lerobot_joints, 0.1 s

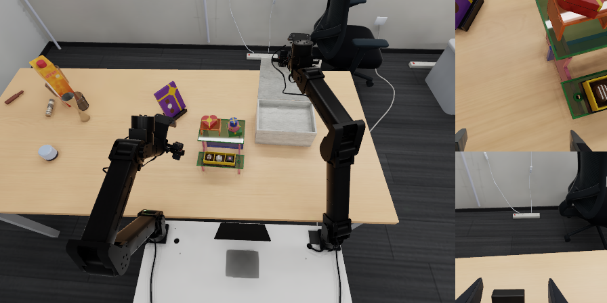R joints 17 127 125 -15 18 5, 647 -186 267, 94 -6 -34, -6 -100 -1, 44. L joints -3 53 54 -49 10 12, 263 259 192, 61 -20 -76, -32 -95 -1, 70. Camera -189 31 905, 51 3 -86, 4 -100 -2
{"right_j1.pos": 16.7, "right_j2.pos": 126.9, "right_j3.pos": 124.7, "right_j4.pos": -14.7, "right_j5.pos": 18.1, "right_j6.pos": 4.8, "right_grip.pos": 50, "left_j1.pos": -2.6, "left_j2.pos": 52.9, "left_j3.pos": 54.4, "left_j4.pos": -49.5, "left_j5.pos": 9.9, "left_j6.pos": 12.3, "left_grip.pos": 80}

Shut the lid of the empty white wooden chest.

{"right_j1.pos": 16.7, "right_j2.pos": 127.0, "right_j3.pos": 124.5, "right_j4.pos": -14.7, "right_j5.pos": 17.5, "right_j6.pos": 4.3, "right_grip.pos": 51, "left_j1.pos": -2.6, "left_j2.pos": 52.9, "left_j3.pos": 54.4, "left_j4.pos": -49.5, "left_j5.pos": 9.9, "left_j6.pos": 12.3, "left_grip.pos": 81}
